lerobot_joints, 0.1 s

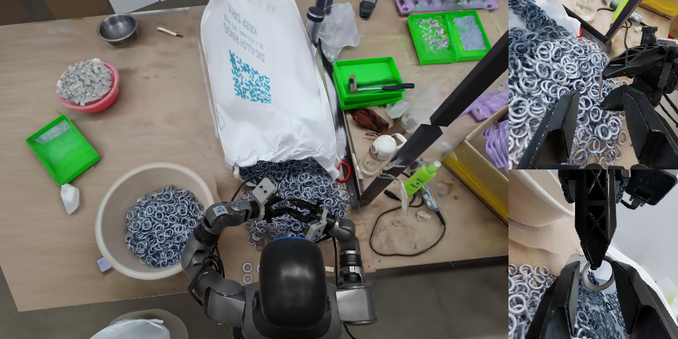R joints -17 -9 -4 12 -13 -55 53, 266 -24 171, 41 91 4, 56 -28 78, 28. L joints -44 40 -13 -21 -80 72 5, 268 -8 174, 29 -81 -51, -78 -51 37, 37. Camera -6 60 1084, 39 2 -92, 0 -100 -2
{"right_j1.pos": -16.8, "right_j2.pos": -9.3, "right_j3.pos": -4.4, "right_j4.pos": 11.5, "right_j5.pos": -13.0, "right_j6.pos": -55.4, "right_j7.pos": 53.4, "right_grip.pos": 34, "left_j1.pos": -43.9, "left_j2.pos": 39.5, "left_j3.pos": -13.2, "left_j4.pos": -21.1, "left_j5.pos": -80.4, "left_j6.pos": 72.3, "left_j7.pos": 5.4, "left_grip.pos": 45}

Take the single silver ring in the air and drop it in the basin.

{"right_j1.pos": -16.8, "right_j2.pos": -9.3, "right_j3.pos": -4.4, "right_j4.pos": 11.5, "right_j5.pos": -13.0, "right_j6.pos": -55.4, "right_j7.pos": 53.4, "right_grip.pos": 12, "left_j1.pos": -43.9, "left_j2.pos": 39.3, "left_j3.pos": -13.3, "left_j4.pos": -21.6, "left_j5.pos": -80.3, "left_j6.pos": 72.1, "left_j7.pos": 5.8, "left_grip.pos": 44}
